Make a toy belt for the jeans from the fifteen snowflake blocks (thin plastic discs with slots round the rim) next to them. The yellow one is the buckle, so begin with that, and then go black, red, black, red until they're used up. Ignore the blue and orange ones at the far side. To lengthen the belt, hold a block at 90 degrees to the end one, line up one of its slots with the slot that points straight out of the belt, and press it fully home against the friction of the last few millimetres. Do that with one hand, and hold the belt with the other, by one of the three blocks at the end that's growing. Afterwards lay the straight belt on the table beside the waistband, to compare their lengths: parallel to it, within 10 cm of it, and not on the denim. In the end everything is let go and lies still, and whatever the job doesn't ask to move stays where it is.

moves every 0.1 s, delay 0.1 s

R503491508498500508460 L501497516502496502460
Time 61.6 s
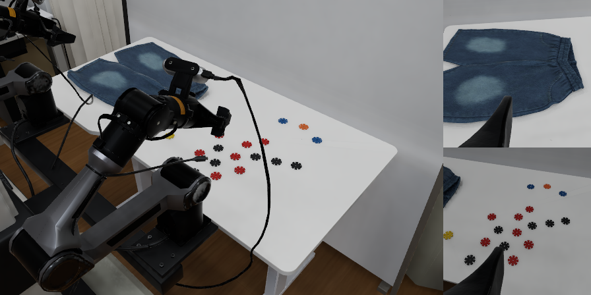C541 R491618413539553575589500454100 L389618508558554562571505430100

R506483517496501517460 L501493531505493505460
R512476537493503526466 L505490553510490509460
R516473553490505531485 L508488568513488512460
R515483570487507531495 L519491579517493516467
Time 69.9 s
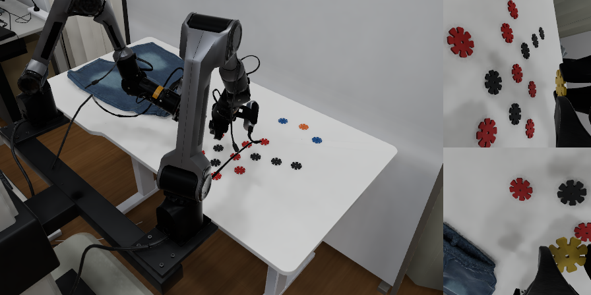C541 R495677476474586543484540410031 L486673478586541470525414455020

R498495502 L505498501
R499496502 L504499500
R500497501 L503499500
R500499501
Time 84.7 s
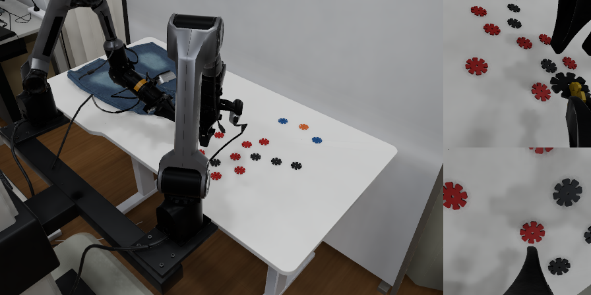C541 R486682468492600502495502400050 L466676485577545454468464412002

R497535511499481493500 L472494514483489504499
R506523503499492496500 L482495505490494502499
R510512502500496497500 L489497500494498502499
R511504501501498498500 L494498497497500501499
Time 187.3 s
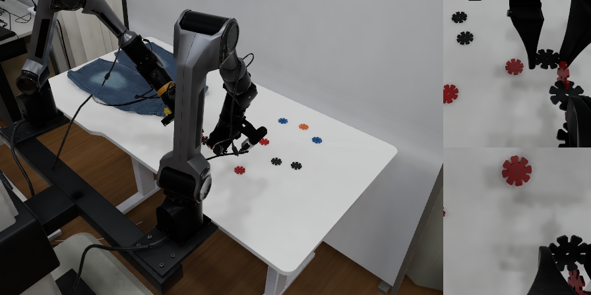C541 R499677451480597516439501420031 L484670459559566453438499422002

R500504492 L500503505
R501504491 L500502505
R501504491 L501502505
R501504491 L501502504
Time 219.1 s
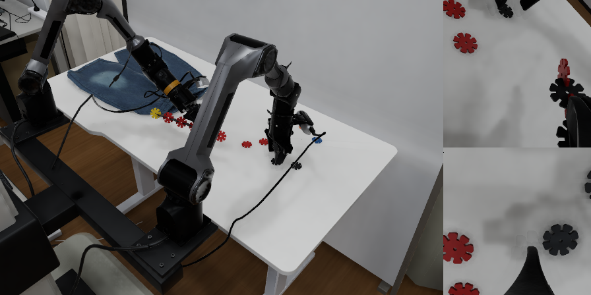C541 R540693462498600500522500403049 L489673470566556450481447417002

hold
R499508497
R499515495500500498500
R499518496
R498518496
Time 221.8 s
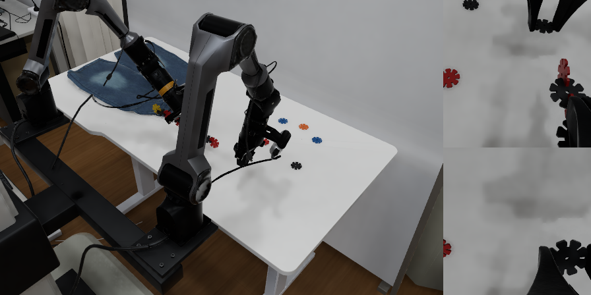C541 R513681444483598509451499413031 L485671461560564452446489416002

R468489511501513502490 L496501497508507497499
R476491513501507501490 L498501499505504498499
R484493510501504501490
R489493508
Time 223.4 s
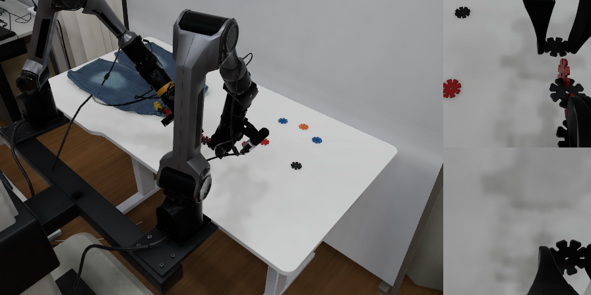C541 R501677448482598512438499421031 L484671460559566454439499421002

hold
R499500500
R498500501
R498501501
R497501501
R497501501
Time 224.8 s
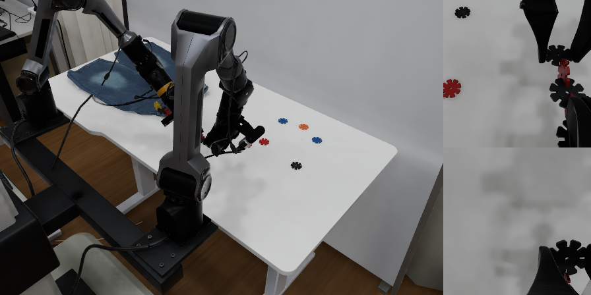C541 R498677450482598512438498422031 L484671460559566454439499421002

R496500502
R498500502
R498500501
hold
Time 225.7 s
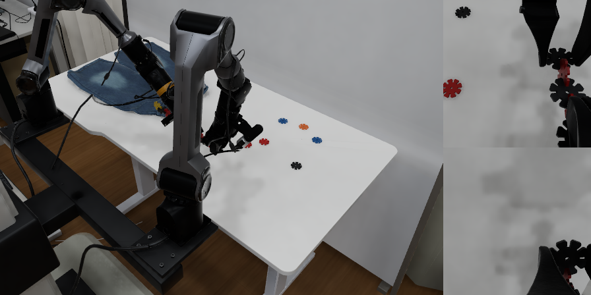C541 R497677451483598512438499422031 L484671461559566454439500421002

R487495516504500503490 L507489488497503496499
R486494518505501503490 L509485483496504495499
R483491521506501504490 L510481478494504494499
R484491520506501504490 L510481478494504495499
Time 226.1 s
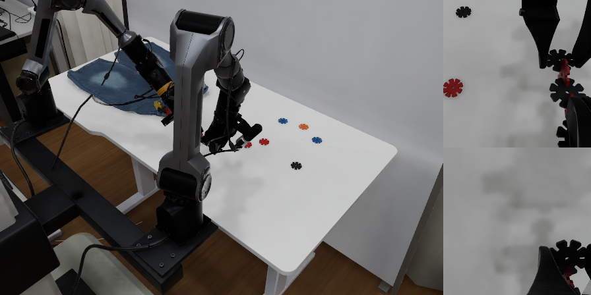C541 R496677451482598512438499422031 L484671461559567455439500421002

R484491519505501503490 L510481478494504495499
R484491519505501504490 L510481478494504495499
R484491519505501504490 L510481477494505494499
R484491518505500504490 L510481477494505494499
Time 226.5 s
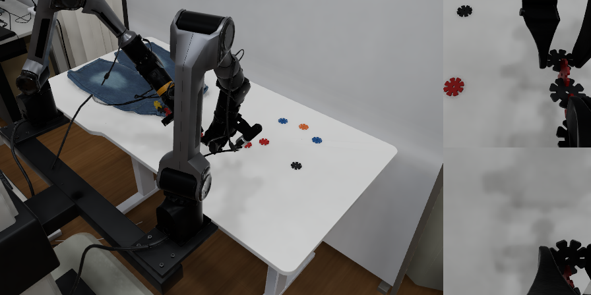C541 R496677452483598513438499422031 L484671461559567455439500420002

R484491518505501504490 L510481477494505494499
R484491518505501503490 L510481477493505494499
R484491518505501504490 L510481477493505494499
R492496507502501502490 L505490487496502497499
R501500495499500500490 L501499497498500500499
R501500495 L500499496
R501500495499500500490 L500500496
R501500495 L500500497498500500519
R501500495 L500499496498500500519
R501500496 L500500496498500501512
R500500496 L500500497
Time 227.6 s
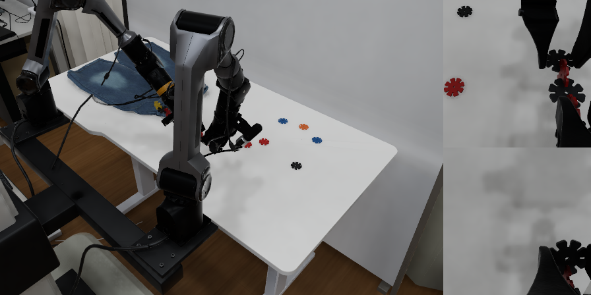C541 R497677452483598513438500422031 L484671461559567455439501421018

R500500495 L500500498
R500500496
R500501496
R500502496 L502498497
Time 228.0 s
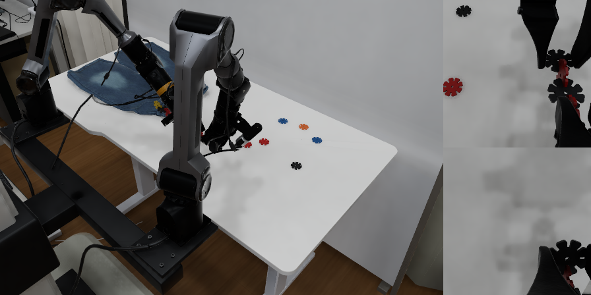C541 R496676452482598513438500422031 L484671461559567455440499420019

R500502497 L505496496
R500501498 L509498492
L512500490
L513505490
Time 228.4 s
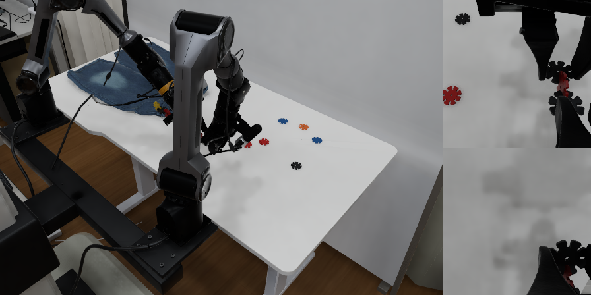C541 R496677451482598513438499422031 L486668458559565453439499421019

L513508492
L511510495
L509511497
L507511499
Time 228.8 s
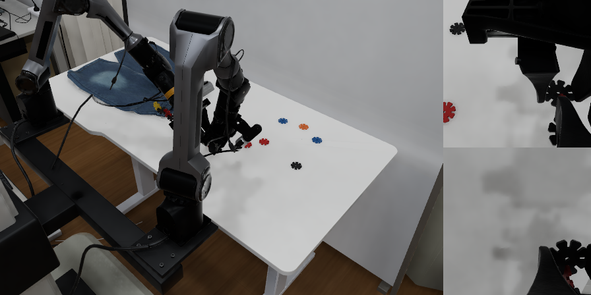C541 R496677451482598513438499422031 L491669454559565452438498421019

L505511500
L504510502
L503509502
L503507503
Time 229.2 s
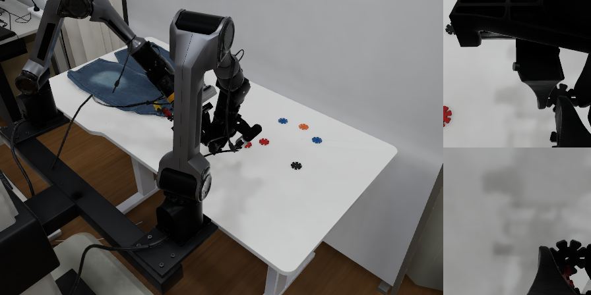C541 R496677451482598513438499422031 L492671453558566452438498422019

L502505504
L502505504
L502504504
L501505504
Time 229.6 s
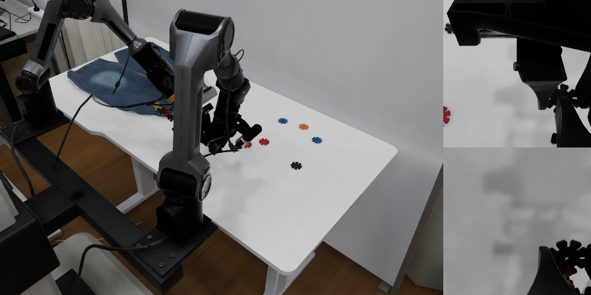C541 R496677451482598512438499422031 L492672453558566452438498421019

L501504503
L500502502
hold
hold
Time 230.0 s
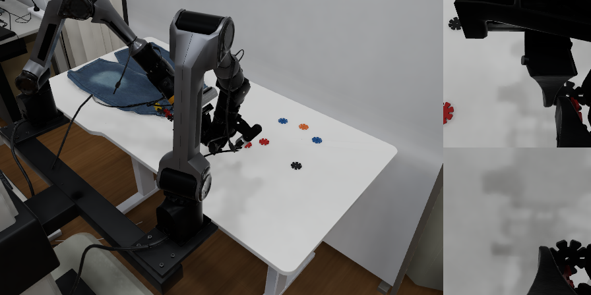C541 R496677451482598512438499422031 L492673454559567454439499420019

hold
L500500500499501500481
L500500500499500500481
L500500500499500500494
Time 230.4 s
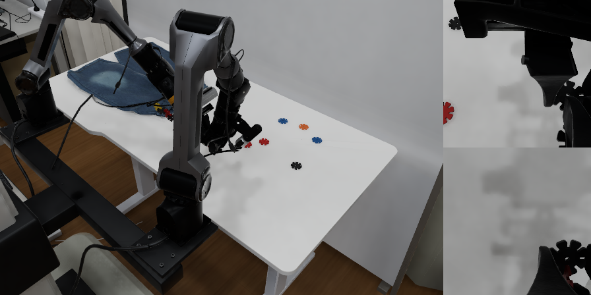C541 R496677451482598512438499422031 L492673454559567454439499420004

hold
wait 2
R500500500500500500520
R501499500500500500520
R510492493500500500516 L500500503496498501499
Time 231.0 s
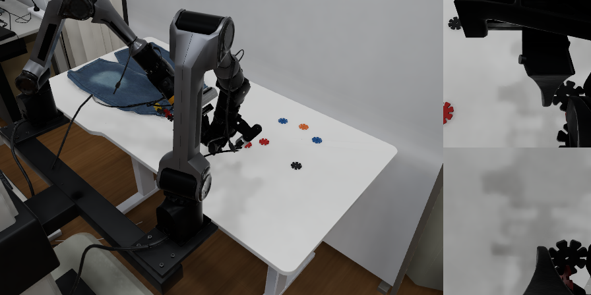C541 R496677451482598512438499422041 L492673454559567454439498421001

R519485486 L500500505493495503499
R531491491499492498500 L500501509489491505499
R539500499499485497500 L500502511486488508499
R541508529499472493500 L499503513483485509499
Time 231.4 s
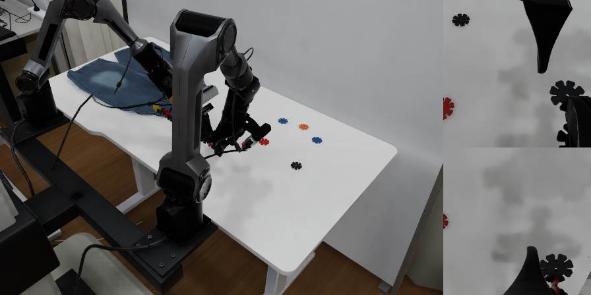C541 R503674448483598512440499420050 L493673456560565452444491418001

R538515553499464491500 L499503514481484510499
R531521567498459489500 L499502515479484510499
R523525571497458488500 L500502516479483510499
R515530563496462488500 L500501515480485509499
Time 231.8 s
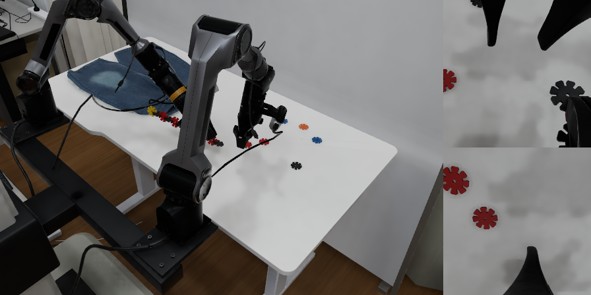C541 R516679465489599506473503404050 L494674461562561451461469413001

R510532555496467489500 L500500514482486508499
R505532534497478493500 L499500510486489506499
R502530518498488496500 L499500507489492505499
R499520508499494499500 L498500503493495503499
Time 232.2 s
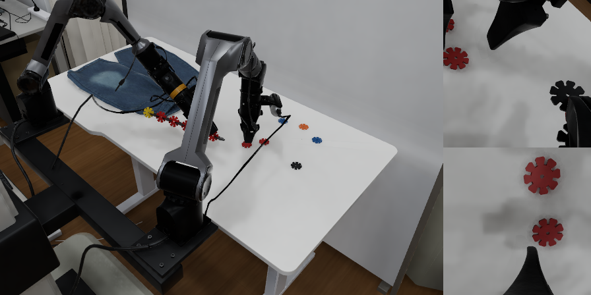C541 R519690480498600500507500400050 L494674466566557450477452415002

R501510506 L498501501496497502499
R501503508 L498501499497499501499
R501500508 L498501499
R501501508 L498501499
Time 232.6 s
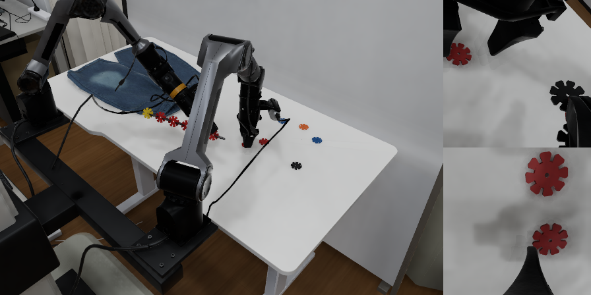C541 R519693480498600497509497400050 L494674467566555450481448417002

R500501507 L498500499
R500501506 L498500499
R500501503
hold
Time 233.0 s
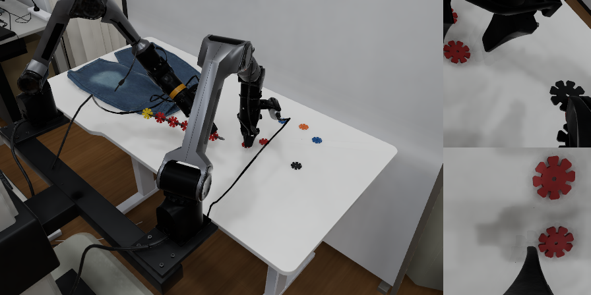C541 R520693481499600499510499401050 L494674466566555449481447417002

hold
hold
R498507499501500499500
R497515499502501498500
R497518498
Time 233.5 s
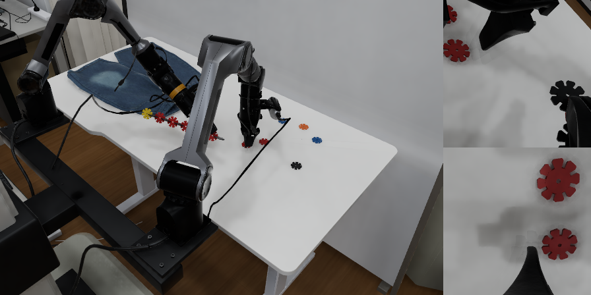C541 R520694482499600501511501401050 L494674466566555449481447417002

R497519496
R497516494
R497513493497500501500
R498507494
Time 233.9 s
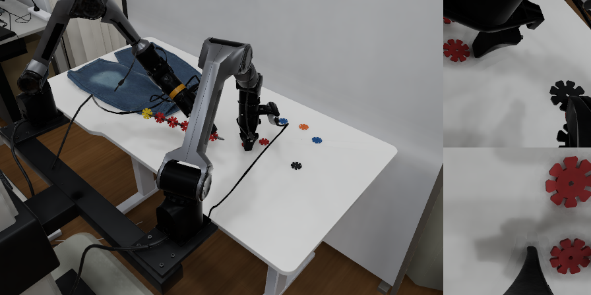C541 R520698482501600502510502401050 L494674466566555449481447417002

R498504495
R498505495498501501460
R498505495498501500460
R498504496499501500466
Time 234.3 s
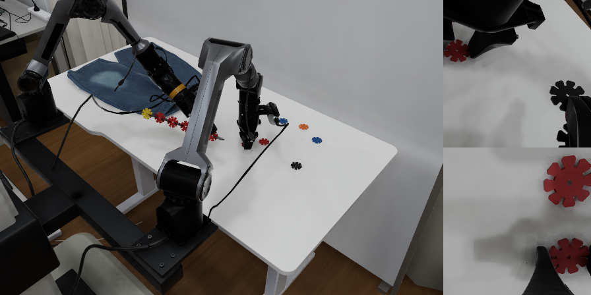C541 R520699482500600501511501401033 L494674466566555449481447417002

R498505496499501500470
R498505496499500500470
R498505496499500501470
R499496497
R499487499500500500490
R496473496501501504490 L500500504496496503499
R494459493502501507490 L501501509491491505499
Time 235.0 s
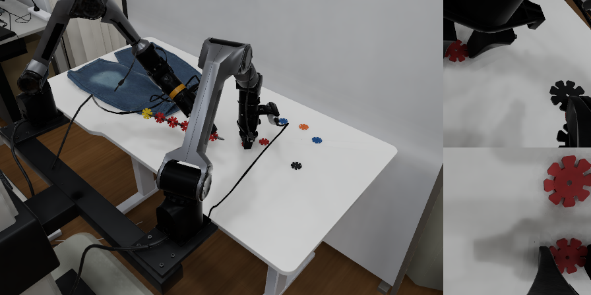C541 R520698482501600501511501401031 L494674466566555449482446418002

R489462488511503518490 L502501517482484509499
R485473482519506529490 L504501523475478511499
R495481483527511527490 L504502527470475513499
R506481490532517521490 L503505528468474514499
